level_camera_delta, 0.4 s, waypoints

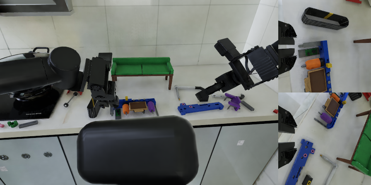R 253 390 572, -36 77 53, 82 0 57, 19. L -125 450 579, -1 86 50, 100 1 0, 8. Camera 562, 0 55 83, 100 0 0

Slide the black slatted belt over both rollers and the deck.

R500500500500500500501 L437486521493504500501
